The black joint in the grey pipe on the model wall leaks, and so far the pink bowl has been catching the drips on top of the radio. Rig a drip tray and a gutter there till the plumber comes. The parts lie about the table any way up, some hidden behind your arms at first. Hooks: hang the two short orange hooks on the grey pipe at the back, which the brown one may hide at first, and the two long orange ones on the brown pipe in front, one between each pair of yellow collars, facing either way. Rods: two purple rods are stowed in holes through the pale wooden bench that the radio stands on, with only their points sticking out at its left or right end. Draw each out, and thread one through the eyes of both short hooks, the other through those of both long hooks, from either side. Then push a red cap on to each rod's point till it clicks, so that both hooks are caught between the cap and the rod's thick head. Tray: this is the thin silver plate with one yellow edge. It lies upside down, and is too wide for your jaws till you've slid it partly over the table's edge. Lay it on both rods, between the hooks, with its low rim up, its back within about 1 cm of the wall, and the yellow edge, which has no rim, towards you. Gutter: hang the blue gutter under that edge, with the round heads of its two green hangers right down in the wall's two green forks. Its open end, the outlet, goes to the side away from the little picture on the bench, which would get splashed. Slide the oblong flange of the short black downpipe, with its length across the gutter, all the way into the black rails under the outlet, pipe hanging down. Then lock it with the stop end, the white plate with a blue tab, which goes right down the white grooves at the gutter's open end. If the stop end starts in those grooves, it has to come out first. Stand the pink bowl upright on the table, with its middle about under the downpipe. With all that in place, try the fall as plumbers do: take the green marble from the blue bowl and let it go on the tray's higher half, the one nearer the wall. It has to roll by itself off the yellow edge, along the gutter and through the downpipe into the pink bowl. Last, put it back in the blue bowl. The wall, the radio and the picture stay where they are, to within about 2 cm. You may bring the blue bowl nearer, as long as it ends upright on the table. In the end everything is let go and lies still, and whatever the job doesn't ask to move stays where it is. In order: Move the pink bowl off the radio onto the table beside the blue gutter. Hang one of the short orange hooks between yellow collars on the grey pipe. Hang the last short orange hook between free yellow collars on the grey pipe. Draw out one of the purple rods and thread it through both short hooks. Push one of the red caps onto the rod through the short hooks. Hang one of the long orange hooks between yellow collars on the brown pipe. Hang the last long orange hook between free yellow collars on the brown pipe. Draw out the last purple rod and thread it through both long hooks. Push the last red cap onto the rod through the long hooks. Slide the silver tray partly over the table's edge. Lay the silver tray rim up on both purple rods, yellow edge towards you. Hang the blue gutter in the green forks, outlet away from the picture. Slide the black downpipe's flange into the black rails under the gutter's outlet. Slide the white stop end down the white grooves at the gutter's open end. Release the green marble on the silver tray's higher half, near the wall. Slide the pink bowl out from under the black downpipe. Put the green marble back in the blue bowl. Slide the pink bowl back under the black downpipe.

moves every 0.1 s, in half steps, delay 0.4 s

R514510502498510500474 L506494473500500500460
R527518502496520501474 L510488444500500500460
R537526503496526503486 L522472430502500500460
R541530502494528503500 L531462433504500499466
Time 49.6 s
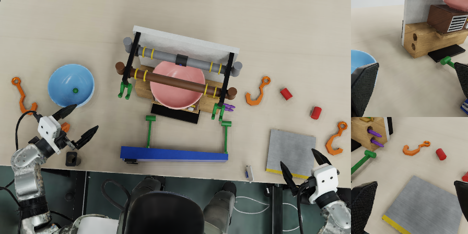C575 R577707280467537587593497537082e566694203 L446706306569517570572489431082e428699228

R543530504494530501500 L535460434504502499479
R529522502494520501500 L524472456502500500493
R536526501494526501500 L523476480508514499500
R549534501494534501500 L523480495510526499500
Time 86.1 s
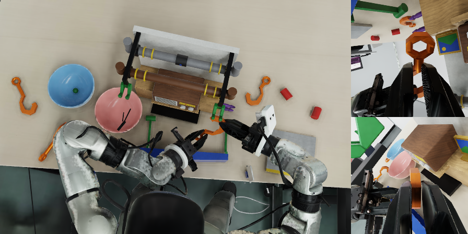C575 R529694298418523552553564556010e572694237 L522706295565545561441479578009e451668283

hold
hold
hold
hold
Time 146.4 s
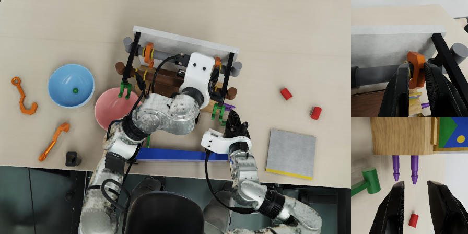C575 R540717310492548587513414549024e572691241 L525672327544542579589484458016e472679283

R500512528
R501512524
R499510522502500500500
R499510520
R499510518
R499506510
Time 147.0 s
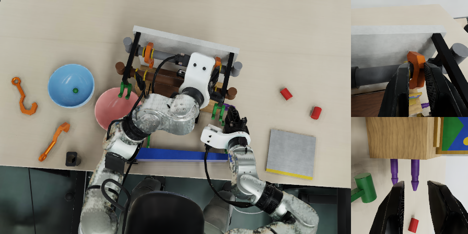C575 R540719314492548587513413548024e571692242 L525672327544542579589484458016e472679283

R497506510
R497506510
R498508514
R495508511
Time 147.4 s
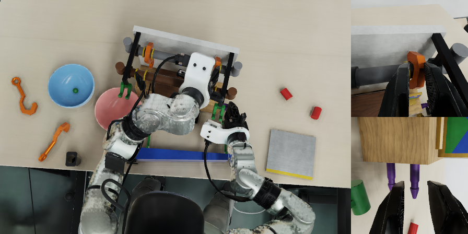C575 R540721317493547588513413547024e570693244 L525672327544542579589485458016e472679283

R497504507
hold
R498500500500500502476
R498498500500500502476
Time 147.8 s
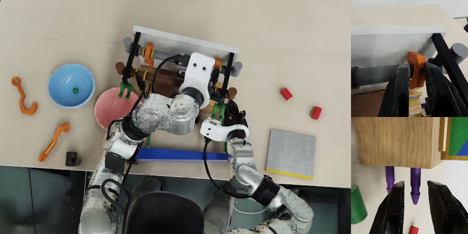C575 R540722319493547588513413547024e569694245 L525672327544542579589484458016e472679283

R498500500500500502490
R498500500498500500492
R498500500498500500492
R498500500500500500492
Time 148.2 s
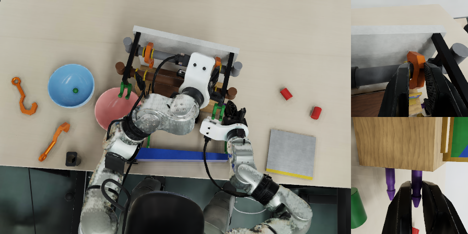C575 R540722319493546588513413547009e569694245 L525672327545542579589484458016e472679283

hold
hold
hold
hold
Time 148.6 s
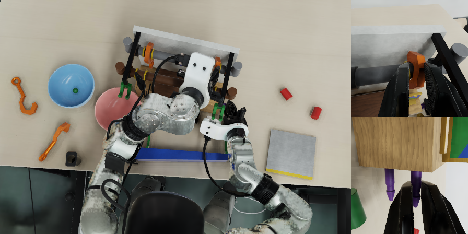C575 R539722319493547588513413548009e569694245 L525672327545542579589484458016e472679283

R521500495 L495490491502500498500
R541500490 L490478483504500497500
R559500486 L487464478511498490500
R563500485 L494452475518500483500
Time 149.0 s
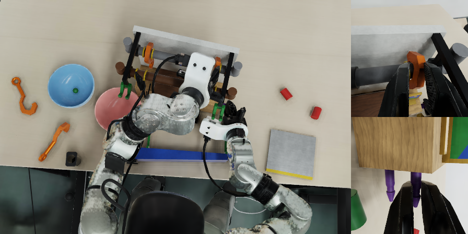C575 R539722319492547588513413547009e569693244 L525672327545542579589484458016e472679283

R567498486 L502446469516502469500
R567498486 L507444465511504462500
R567496486 L506446461508506454513
R567496488 L504448459507506452513
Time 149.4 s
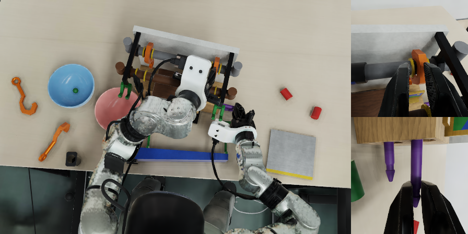C575 R548722317493546588513413547009e573690239 L523670325544538581590484459016e472681283

R569496488 L496454460507506450507
R571494488 L492460461507508450500
R571492488 L480470462507508450500
R571492488 L475478463507508450500
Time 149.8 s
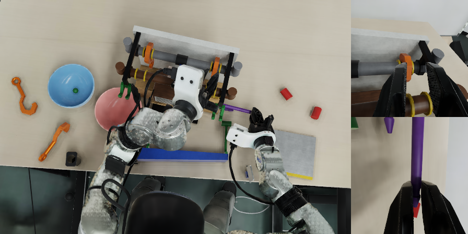C575 R560722314493547588512413547009e577685233 L523664319552525582584467457027e472686281

R573492488 L465492465509506450500
R575492487 L457500466509506450500
R577492485 L449510467511506452500
R579490485 L445512469512508454500
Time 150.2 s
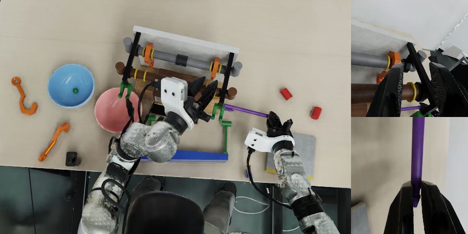C575 R571723311492547588512413548009e579680229 L520662314559510580571446455028e470696275

R572490484500504502492 L442518474512506458500
R564488483498504502492 L442518476513506462500
R549486487 L455510482512504470500
R538484480493502507492 L455512484512506472500
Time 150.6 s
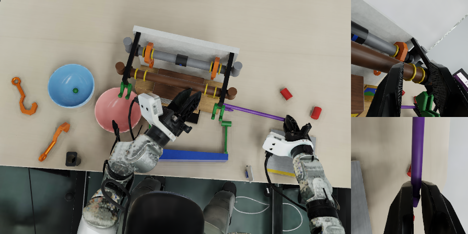C575 R583723309491547588513413548009e579678228 L511669309561494579553429454028e464709260

R533482473488504514492 L451520485512506470500
R530480469486504516492 L443536486510504470500
R523484478492504511492 L462514489509502478500
R517482477490504514492 L462514491509502478500
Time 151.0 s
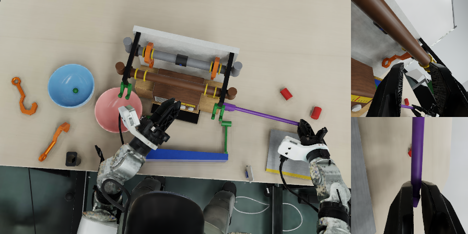C575 R590723305490550586514415551009e580677228 L502675307561481577538422451028e458715243

R516480471484506516492 L456522488508504475500
R517478465482506519492 L444542490506504473500
R495476464477504523492 L448534491506504475500
R476474461474504528492 L452528491507504477500
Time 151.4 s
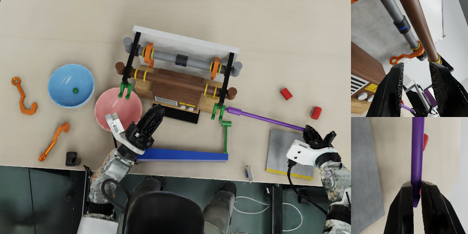C575 R592722301486556581521421558009e580675227 L494683306559472576527419449028e455716231

R449474469474504528492 L471510492506502483500
R430478480478506527492 L487496494505500489500
R432482488481506523492 L497486494505500493500
R428486492483506521492 L499486496505500495500
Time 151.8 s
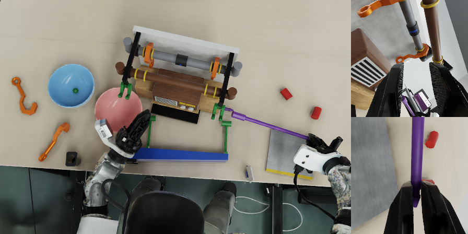C575 R591720293479567572530435570009e580669226 L485692305556464575516416448028e453715226

R428486494484506518492 L499486496505500495500
R424490493484506516492 L499486496503500495500
R451494495490506512492 L501488496
R449496497490504512492 L501492496
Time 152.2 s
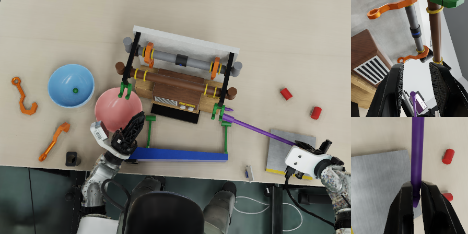C575 R578717289470572562539449577009e579659225 L483693305555463575514416448028e453714225

R442490502490504512492
R427488500488504512492
R453494499489504508492
R453494499489504506492
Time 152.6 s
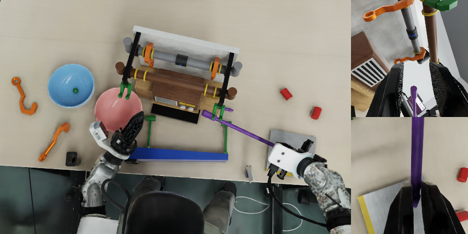C575 R567716288465574557543459580009e578653225 L483691304554461574513417446028e453714225

R443494500489504508492
R425492499487504510492
R453496499489504506492e514554502
R459498496488504504492e510556511
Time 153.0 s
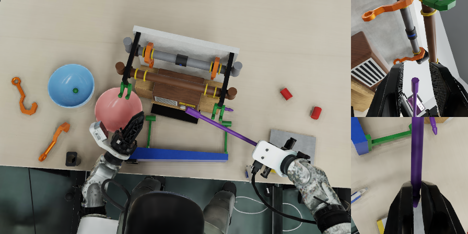C575 R556714288461576552546467582009e578654226 L483691304554460574512416446028e453714225

R464498499490504501492
R456494500492502501492
R467506493488504502492
R474512490486504502492
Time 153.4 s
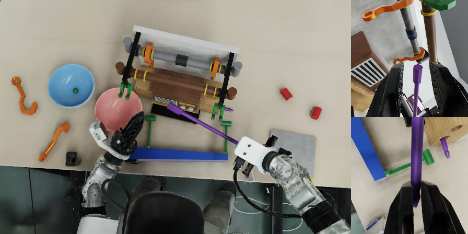C575 R543713288455576548548476584009e580662227 L483691304554460574512416446028e453714225

R487510494490504501492
R489506495492504501492
R489504495492504503492
R486502498494502503492
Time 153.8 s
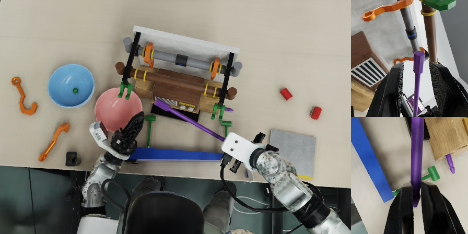C575 R535712289454576546548477585009e580669232 L483691304554460574512416446028e453714225

R488502498494502503492
R488502498494502503492
R488502498494502503492
R490502497494502503492
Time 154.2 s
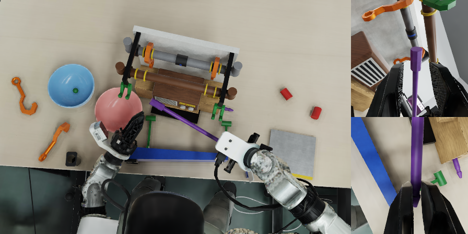C575 R532712288454577544548480585009e580671235 L483691304554460574512416446028e453714225

R496502499
hold
hold
hold
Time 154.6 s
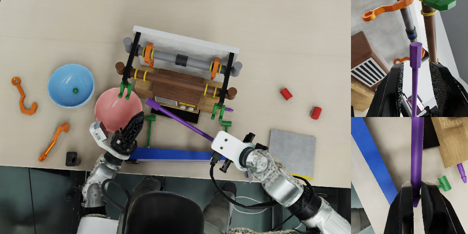C575 R529712288452577543548482586009e579673237 L483691304554460574512416446028e453714225

hold
hold
hold
hold
hold
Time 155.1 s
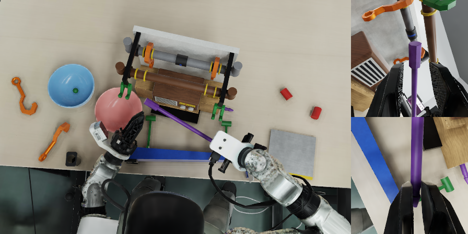C575 R529712288452577542549483586009e579673238 L483691304554460574512416446028e453714225

hold
L508492513
L514486524
L516486524500502498500
L513494520
L511496519
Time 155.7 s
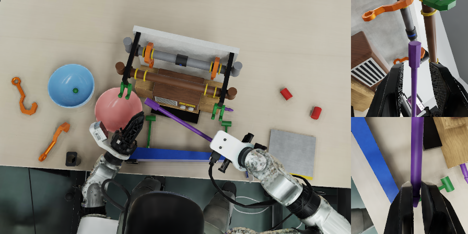C575 R529712288452577542549484586009e579673238 L483691305554461574513416447028e453714226

L511494519
L510496517
L507498509
L507498509
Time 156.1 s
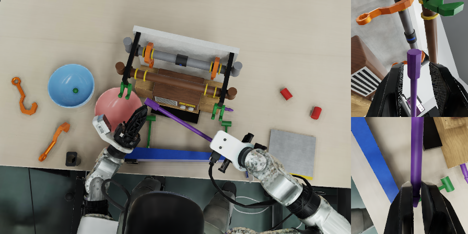C575 R529712288452577542549484586009e579673238 L485689308554460574512417446028e454715230

L508494511
L510492515
L508496511
L505500507
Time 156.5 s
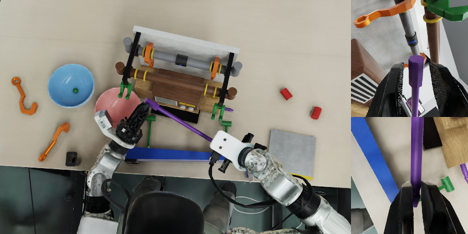C575 R529712288452577542549484586009e579673238 L486688310554460574512416447028e455716233

L503500504
L502500502500500500479
L500500502500500500479
L500498502500500500490
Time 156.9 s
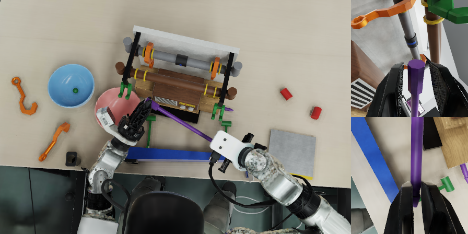C575 R529712288452577542549484586009e579673238 L487687312554460574511416447028e455716234

L502498502500500500491
L502498502500500500491
hold
hold
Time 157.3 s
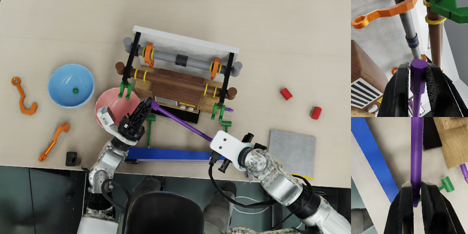C575 R529712288452577542549484586009e579673238 L488687312554461574511416447016e455716234

hold
hold
hold
R500500500500500498516
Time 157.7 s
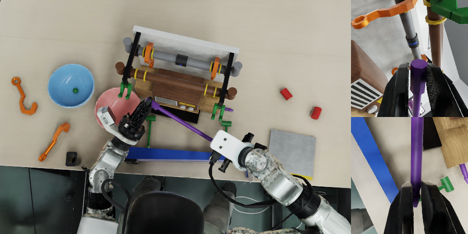C575 R529712288452577542549484586009e579673238 L488687312554461574512416447016e455716235

R500500500500500498516
R500502500500500500512
hold
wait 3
R507484493
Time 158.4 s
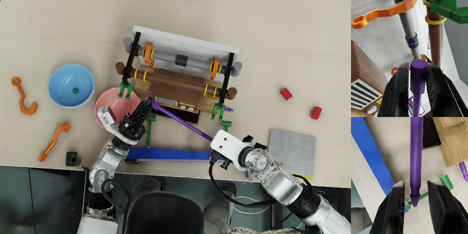C575 R529712288453578542549484585024e579673238 L488687313554461574511416447016e456716235

R516468484
R521460481
R516460482
R507472491
R500484498
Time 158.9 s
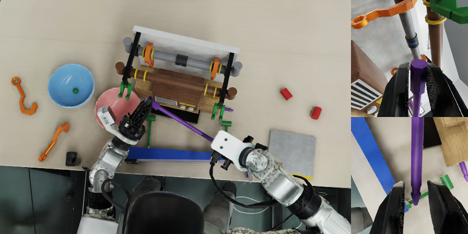C575 R531710287454578542550484585024e579670236 L488687313554461574511416447016e456716235

R496492503
hold
hold
hold
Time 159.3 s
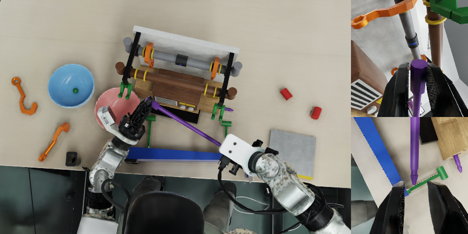C575 R533706284452577542549484586024e580665231 L488687313554461574511416447016e456716235

hold
R504500501500510502500 L473502506498498498490
R507500503503520504500 L447502512495496497490
R509498505505528505500 L424504517491494495490
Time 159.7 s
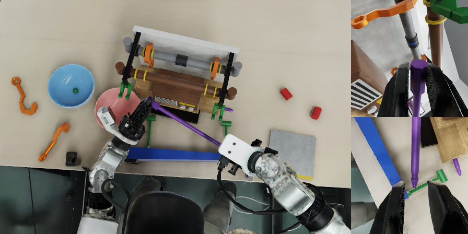C575 R533705284452577542549484586024e580665231 L488687312554461574511416447016e455716235

R511496505507530505500 L416504518491494493490
R509494505509526505500 L422502517491494495490
R509492509511526507512 L420502518491494493490
R510492511511526507512 L416502518491494493490
R512492510511528507506 L412502519491492493490
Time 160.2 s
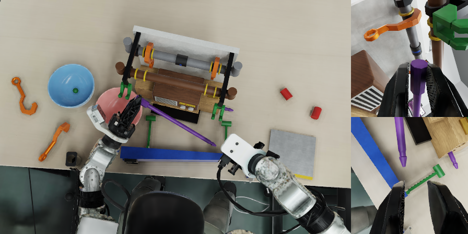C575 R535706285458576550562484577024e580664229 L478688315552463577512414450016e450714235

R512494510511528507500 L410500521491492493490e477488520
R516496510509526507500 L410498521493492493490e481488525
R518496512509526507500 L408500521493492493490
R513496508507518505500 L433502514493494495490
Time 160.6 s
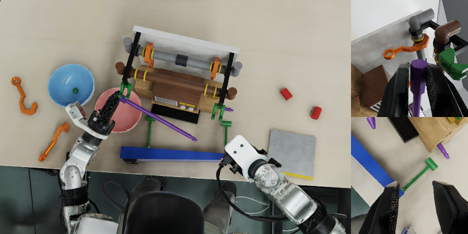C575 R537706286465572560575483564035e580665226 L465689318549467580512411456016e443712237

R515500508507518505500 L434500516493492493490
R522502509507522505500 L428496518493492493490e486486530
R526504512509526505500 L413496525491490493490e481478539
R518502510507518503500 L436500515493492495490
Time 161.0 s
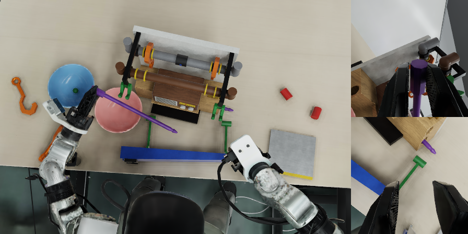C575 R540706287472568568584483551035e580668224 L451690321545470584512409461016e439709241

R523506509507520503500 L434506518489492495490
R532510510507524505500 L431502526489490493490
R538512513507528505500 L416502534487488494490e477458548
R530502514508518501500 L441506523491490493490e489474538
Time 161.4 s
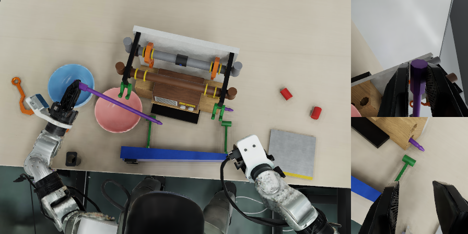C575 R544707289480565574590483539035e580671221 L440690325541473587510406466016e436705246

R536508513506520501500 L448510532484488490490
R546516514507526505500 L448510546480484491490
R551516517509528505500 L447508554478484489490
R559522520508530503500 L472518561474482490490
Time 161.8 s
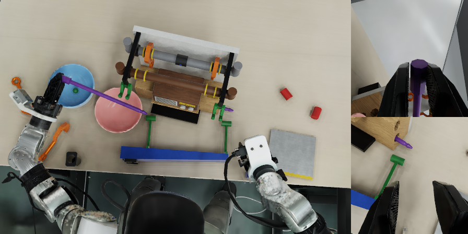C575 R549708291488562578595486526035e580675219 L429691330536477591509404473016e432700252

R568526523508532503500 L497520567472480488490
R561524518507528503500 L506510558478484489490
R563522519508526503500 L502494544487486492490
R566524521508526503500 L505494534491488493490
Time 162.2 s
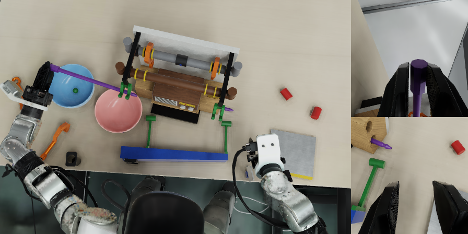C575 R557711293499559581599488510035e578679217 L422692339527487596506401485016e432695259

R568526521508526503500 L510496531493490493490
R570526522507526503500 L505486520497492494490
R572528522507526503500 L497484508
R576530523508528503500 L496484503
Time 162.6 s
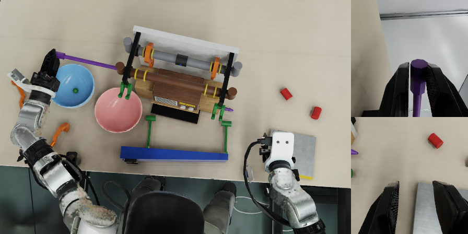C575 R569716297512556582599492491035e577684217 L425696348519499598502400499016e436694264

R550522513504518501500 L496484503
R548520513504516501500 L498486502
R546518514504516501500 L498486502
R551518517506518501500 L498488500
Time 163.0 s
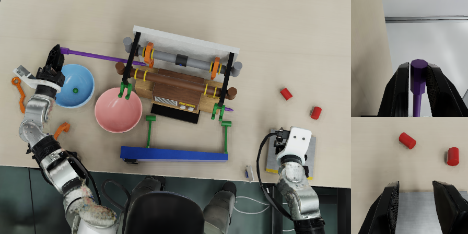C575 R582721301525553581596495474035e575688219 L426696350516501599501400501016e438695266

R544518512504514499500 L498492500
R536512511504510499500 L500494500
R519506507502506498500
R515504508502504500500
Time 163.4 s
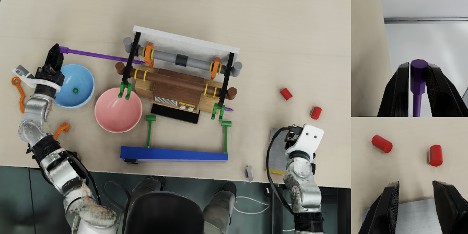C575 R591725303533552579593498463035e574691222 L426695350515501599500400501016e438695266

R513502508504504499500
R513504508
R511502508504504497500
R511502508
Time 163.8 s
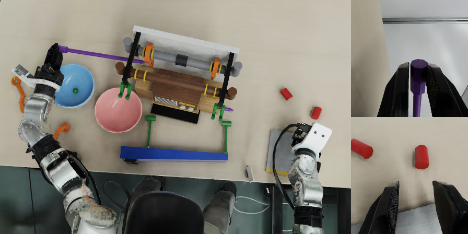C575 R596727304537551578590499457035e573693224 L426695350515500599499400500016e438695266

R511502508502504500500
R511500508
R503498508
R499498506
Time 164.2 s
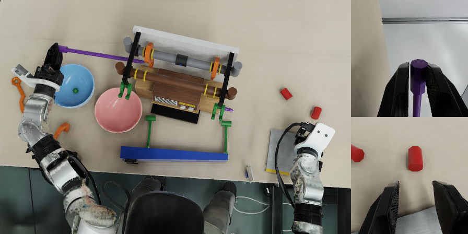C575 R599728305540550577589500454035e573694226 L426695350515500599500400500016e438695266

R495496505
R495494505
R495494507
R495494507
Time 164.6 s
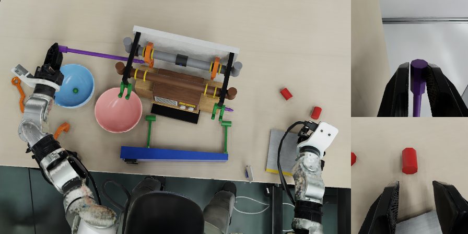C575 R601729306541551576588501452035e573694227 L426695350515500599500400500016e438695266

R497496505
R496498503
R496498503
hold
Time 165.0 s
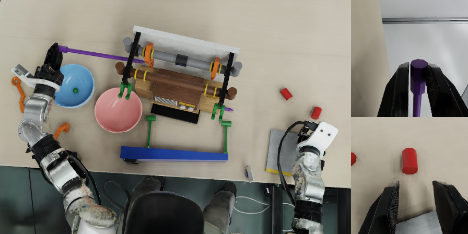C575 R601729306541550576588501453035e573694227 L426695350515500599500400500016e438695266

hold
hold
R503504504
R505506509 L502502498
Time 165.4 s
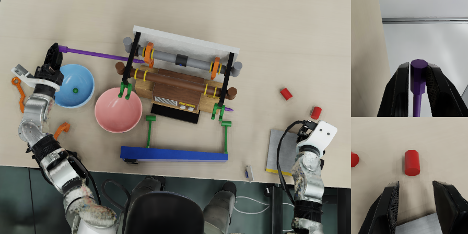C575 R600728306540550577589500453035e573694228 L426695350515500599500400500016e439695266

R510508511 L503502495500498500490
R510510511 L503502493
R510512511 L501500494
R510512511 L499498494500496500490
R507510505 Le517510504
R507508507 L501498496
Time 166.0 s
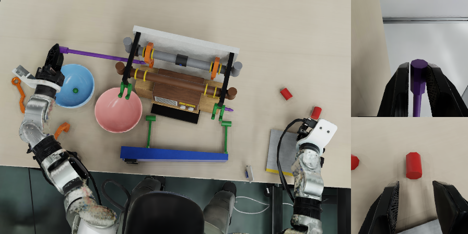C575 R601729308540549577589501454035e572695230 L427695350515500599499400500016e439697266

R505508509 L501502496
R508508513 L503504495498498502490
R508510511 L506506497
R510510511 L506504497
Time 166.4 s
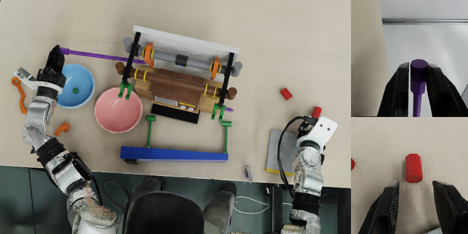C575 R602731310540550577589501454035e572695232 L427695349513499599498400499017e441699265

R507510507 L504504497
R507510509 L508502497
R508508511 L510502499
R508510513 L512500498
